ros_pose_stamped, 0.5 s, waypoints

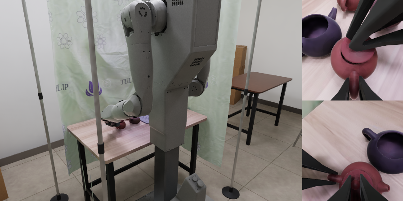R 437 85 84, 42 62 -66, 71 -68 -19, 12. L 410 129 55, 46 -61 -64, -79 -61 1, 13. Base. Camera -937 842 793, 75 -57 -34, -61 -80 0
right_pose: {position: {x: 0.4373, y: 0.0851, z: 0.0835}, orientation: {x: -0.853, y: -0.320, z: -0.335, w: 0.240}}
right_gripper: {position: 0.0120}
left_pose: {position: {x: 0.4097, y: 0.1292, z: 0.0552}, orientation: {x: 0.813, y: -0.399, z: 0.379, w: 0.190}}
left_gripper: {position: 0.0130}
base: {forward: 0.0000, left: 0.0000, turn_left: 0.000}

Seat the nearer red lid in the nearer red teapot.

right_pose: {position: {x: 0.4406, y: 0.0875, z: 0.0748}, orientation: {x: -0.852, y: -0.320, z: -0.338, w: 0.240}}
right_gripper: {position: 0.0000}
left_pose: {position: {x: 0.4097, y: 0.1293, z: 0.0552}, orientation: {x: 0.814, y: -0.399, z: 0.378, w: 0.190}}
left_gripper: {position: 0.0036}
base: {forward: -0.0001, left: -0.0001, turn_left: 0.000}
